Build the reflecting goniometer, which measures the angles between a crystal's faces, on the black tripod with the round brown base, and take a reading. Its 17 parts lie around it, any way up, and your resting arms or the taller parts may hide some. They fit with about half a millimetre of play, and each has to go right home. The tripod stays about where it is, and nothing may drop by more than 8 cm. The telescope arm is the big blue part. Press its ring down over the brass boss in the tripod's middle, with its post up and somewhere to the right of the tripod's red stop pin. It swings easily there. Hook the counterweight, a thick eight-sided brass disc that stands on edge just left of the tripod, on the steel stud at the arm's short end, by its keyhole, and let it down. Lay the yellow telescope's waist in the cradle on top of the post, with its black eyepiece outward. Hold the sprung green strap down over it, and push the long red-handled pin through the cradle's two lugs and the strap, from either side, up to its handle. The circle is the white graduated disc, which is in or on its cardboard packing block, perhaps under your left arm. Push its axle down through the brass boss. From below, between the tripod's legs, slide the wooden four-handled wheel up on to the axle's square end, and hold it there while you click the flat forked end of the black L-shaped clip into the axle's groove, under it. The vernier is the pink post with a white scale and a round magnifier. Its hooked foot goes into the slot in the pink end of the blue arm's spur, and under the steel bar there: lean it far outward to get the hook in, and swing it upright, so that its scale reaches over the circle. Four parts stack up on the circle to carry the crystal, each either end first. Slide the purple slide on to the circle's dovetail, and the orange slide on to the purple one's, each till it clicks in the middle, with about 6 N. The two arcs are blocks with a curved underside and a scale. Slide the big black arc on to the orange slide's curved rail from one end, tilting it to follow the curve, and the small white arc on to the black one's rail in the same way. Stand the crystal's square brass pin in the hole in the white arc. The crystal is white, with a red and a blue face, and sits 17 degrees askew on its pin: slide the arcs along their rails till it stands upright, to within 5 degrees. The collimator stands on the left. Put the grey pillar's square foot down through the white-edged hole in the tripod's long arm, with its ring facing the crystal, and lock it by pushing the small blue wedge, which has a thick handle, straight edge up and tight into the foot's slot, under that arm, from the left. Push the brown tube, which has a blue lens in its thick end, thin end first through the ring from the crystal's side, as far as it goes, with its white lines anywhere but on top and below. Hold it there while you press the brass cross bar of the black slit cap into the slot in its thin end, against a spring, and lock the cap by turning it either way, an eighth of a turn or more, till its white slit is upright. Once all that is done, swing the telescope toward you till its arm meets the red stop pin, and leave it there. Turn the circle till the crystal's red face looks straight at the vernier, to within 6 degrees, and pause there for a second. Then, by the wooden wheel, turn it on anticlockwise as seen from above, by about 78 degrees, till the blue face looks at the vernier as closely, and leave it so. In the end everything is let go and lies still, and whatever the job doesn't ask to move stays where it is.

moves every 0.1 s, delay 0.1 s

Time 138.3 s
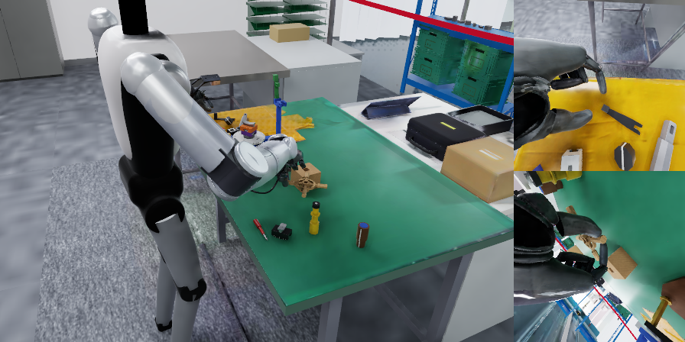C530 R526671528533594493519500598012e492614449 L452676696564577493490500401035e384633625

R471513516500495500493
R472516515500495501493
R482510510500497501493
R487510507500498500493
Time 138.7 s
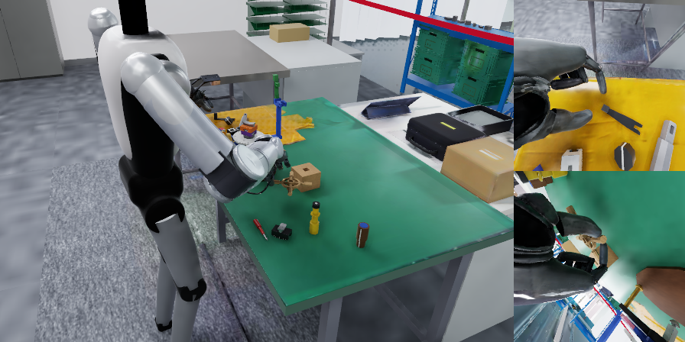C530 R515675534533594495512500599012e489617451 L452676696564577493490500401035e384633625

R488511506
R487512506500498501493
R490509505
R492507504500499500493
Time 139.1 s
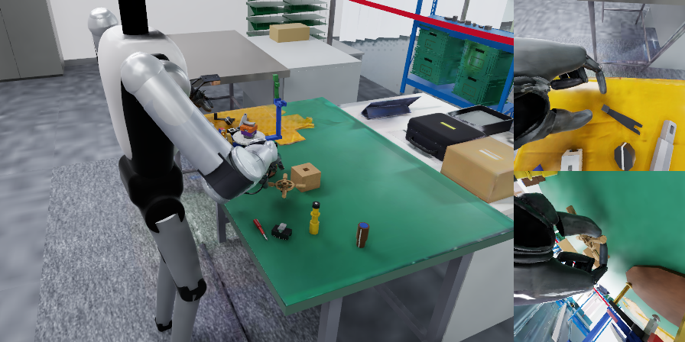C530 R511679536533594496510500599012e488619454 L452676696564577493490500401035e384633625

R493506504
R494505503500499500493
R495504502
R496504502
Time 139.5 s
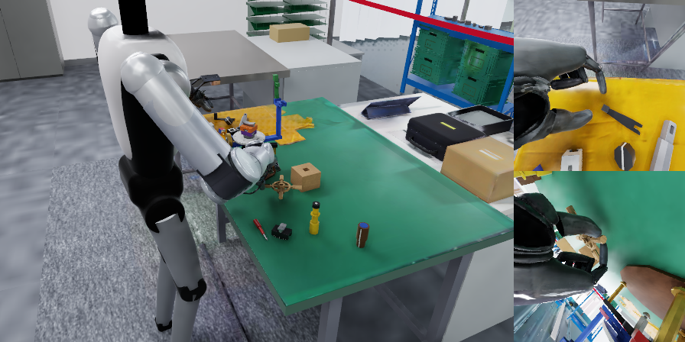C530 R508681538533594497509500600012e487620455 L452676696564577493490500401035e384633625

R496504502
R496504502500499500493
R497503501
R498502500
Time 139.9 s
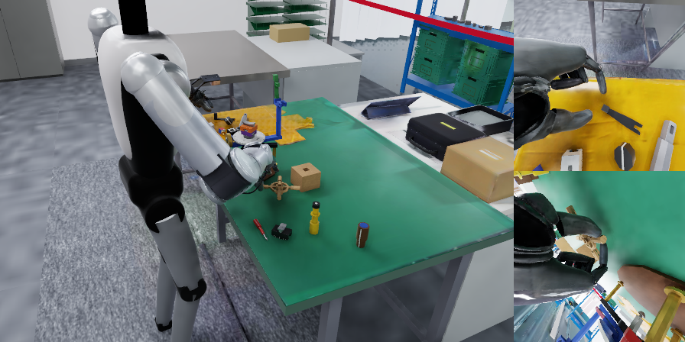C530 R507682538534594497508500600012e486621456 L452676696564577493490500401035e384633625

hold
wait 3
R500502501
R500504501501501500493
R500505501
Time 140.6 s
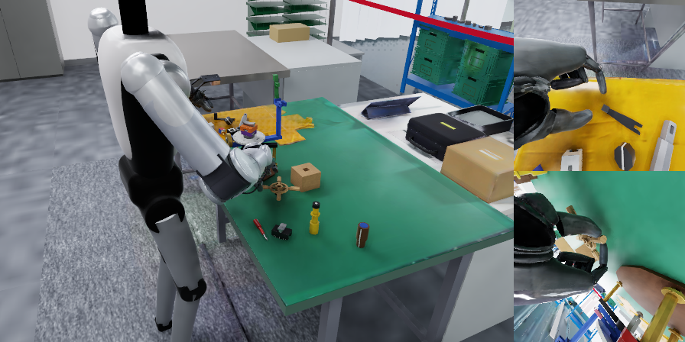C530 R507683539533594497508500600012e486621456 L452676696564577493490500401035e384633625

R500505500502501500493
R500504500
R500504499
R501502500
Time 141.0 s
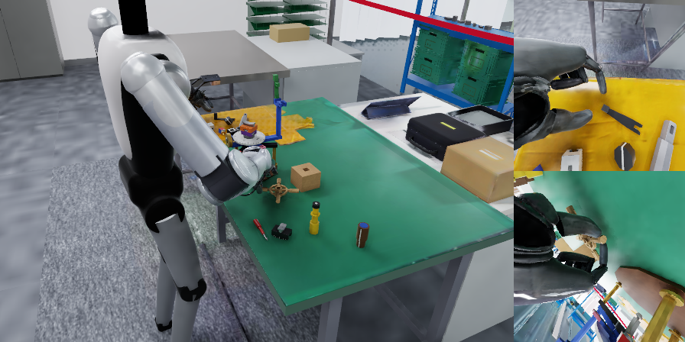C530 R507685539533594499508498600012e485622456 L452676696564577493490500401035e384633625

hold
hold
hold
R500500500500500500520
R500500500500500500520
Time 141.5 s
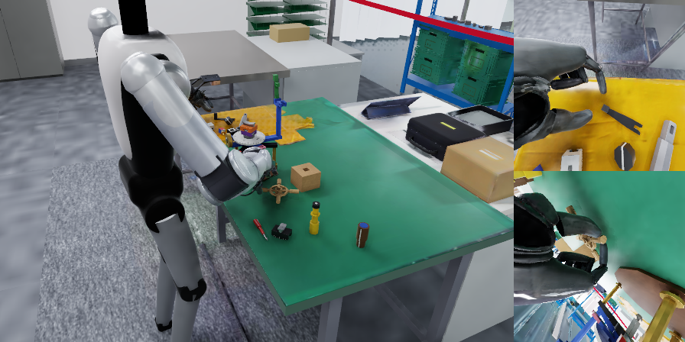C530 R507685539533594499509498600012e485622456 L452676696564577493490500401035e384633625

R500500500500500500514
hold
hold
hold
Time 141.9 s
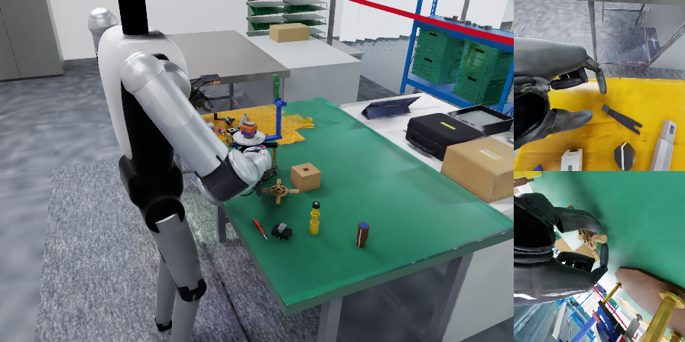C530 R507685539533594499509498600023e485622456 L452676696564577493490500401035e384633625

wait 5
R496488500500500500510
R492477500500500500510
R494473498503504502507
R497475495506509504500
R501485491508513507500
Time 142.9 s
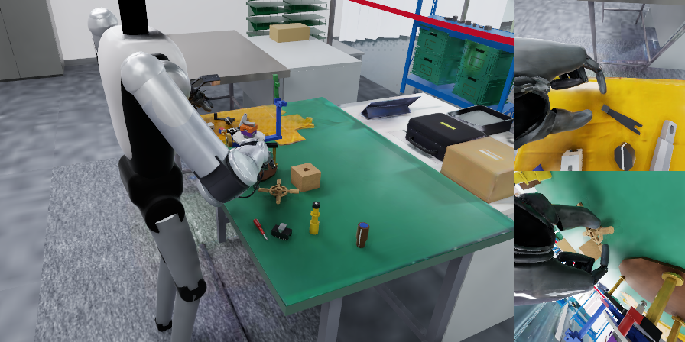C530 R504677539531595500513496599031e485621453 L452676696564577493490500401035e384633625

R503495490508515508500
R506500489508516508500
R505501490509515509500
R506502489509515509500
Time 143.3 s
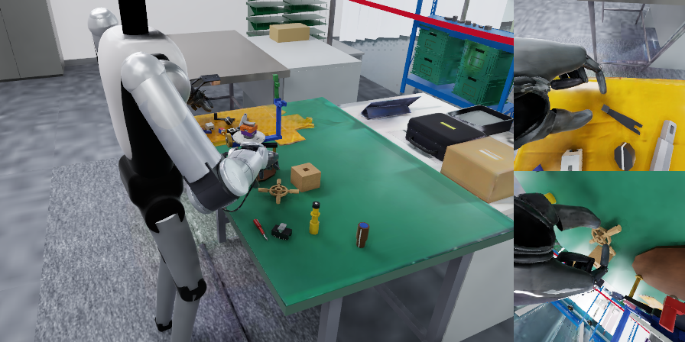C530 R506674536521597507534486593031e480623447 L452676696564577493490500401035e384633625

R507504489509515508500
R507504489509515508500
R506504489508515509500
R506503489508516509500
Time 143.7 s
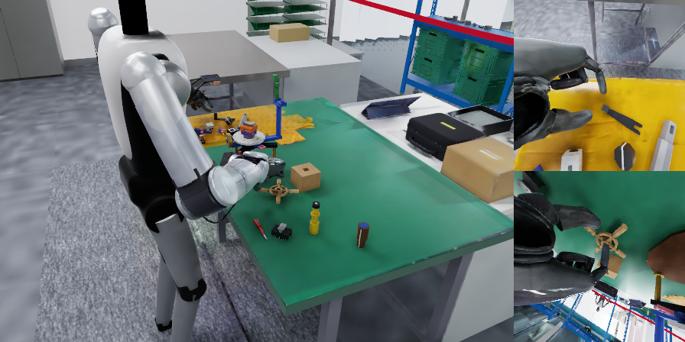C530 R509675532512598517555479581031e474625443 L452676696564577493490500401035e384633625

R506503489509516508500
R506503490509515508500
R506504490508515509500
R506503491509515509500
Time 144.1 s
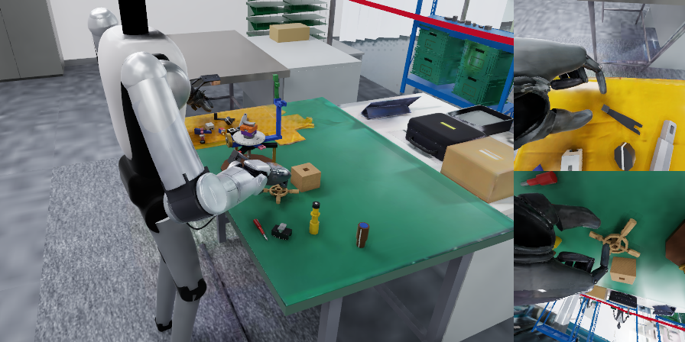C530 R512675528506596528574477564031e468627441 L452676696564577493490500401035e384633625

R506503491509515508500
R506503491509515508500
R505503491509515509500
R505503491509515509500
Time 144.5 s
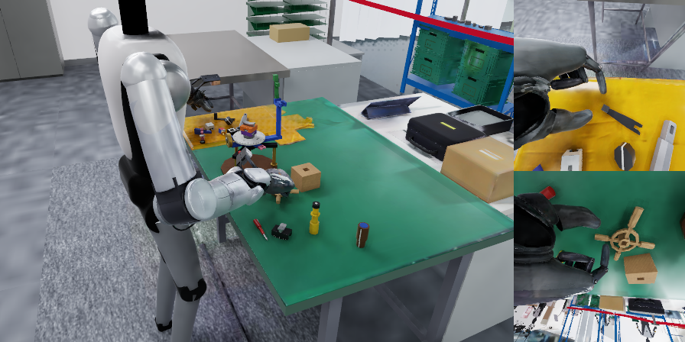C530 R514676525502592540588480543031e462629440 L452676696564577493490500401035e384633625

R506503491509515509500
R506503491509516509500
R506503491509516508500
R503502495505509505500
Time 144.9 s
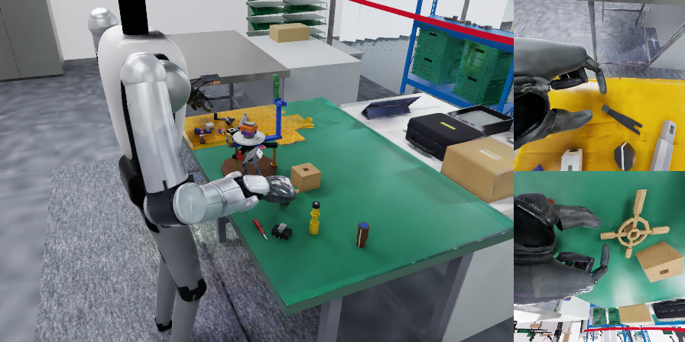C530 R517677521501585553598488517031e456631441 L452676696564577493490500401035e384633625

R503502495504507504500
R504501495506509505500
R503502495506510505500
R502501497503505503500
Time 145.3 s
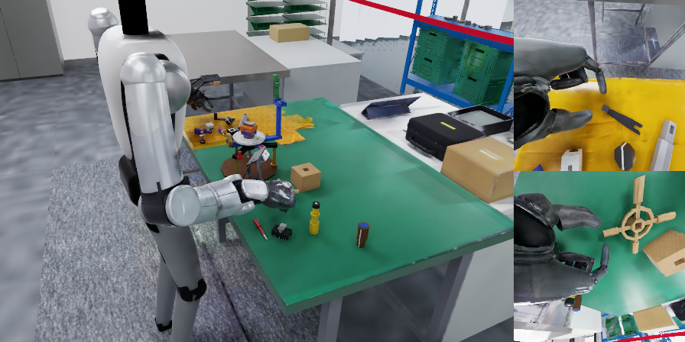C530 R519677519503581559600493505031e453632442 L452676696564577493490500401035e384633625

R502501497503505503500
R503500496504506504500
R503501496504507504500
R503501496504507504500
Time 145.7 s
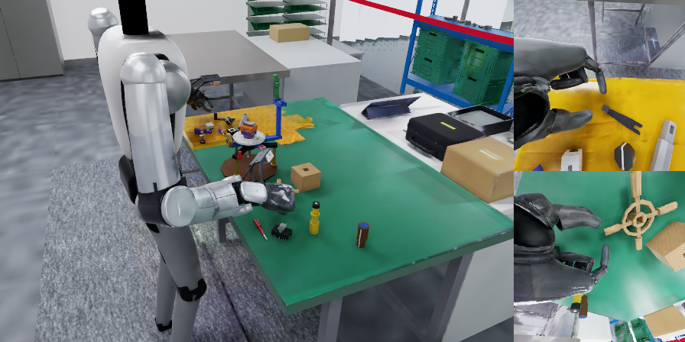C530 R520678518503579562600497498031e451632443 L452676696564577493490500401035e384633625

R502501497503505503500
R501501498501502501500
hold
hold
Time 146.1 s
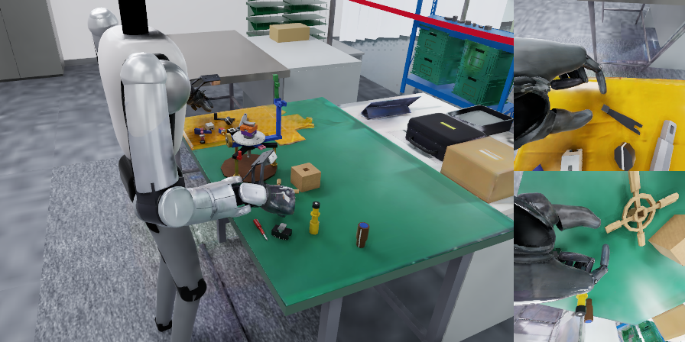C530 R520678517505577564600500493031e450633444 L452676696564577493490500401035e384633625

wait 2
R500506505500501500491
R500511509500501500491
R499508510
R500506508
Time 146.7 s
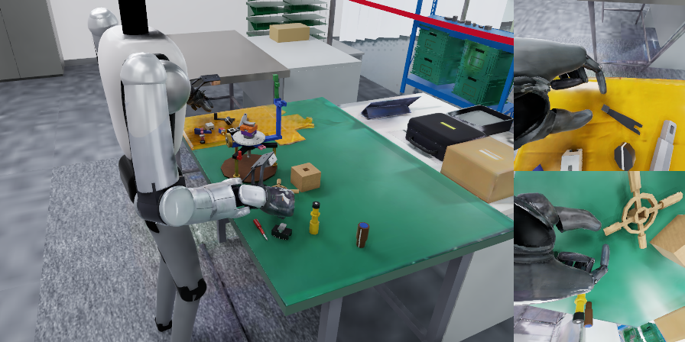C530 R520681519505577564600500492026e450634447 L452676696564577493490500401035e384633625

R501506507
R500506507
R500504506
R500503505
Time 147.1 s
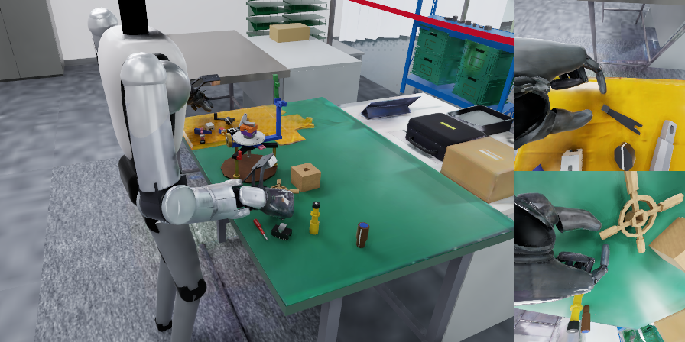C530 R520683521505577564600500491026e450635450 L452676696564577493490500401035e384633625

R501503505
R501503505
R500503505500499500500
R500503504
